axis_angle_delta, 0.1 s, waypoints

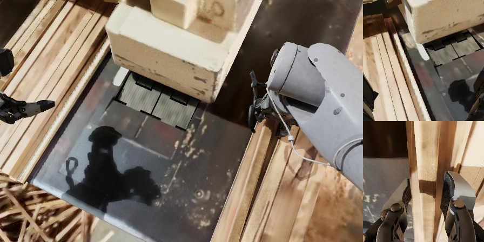R 513 -5 79, 8 0 -100, 6 -100 0, 38. L 355 444 207, 89 -38 -26, -39 -92 -1, 121. Camera 207 72 764, 31 14 -94, 41 -91 0

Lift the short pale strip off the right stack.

right position: 0.0 0.0 -0.9; rotation: 0.19 -0.76 0.62 0.8; gripper: 3.7
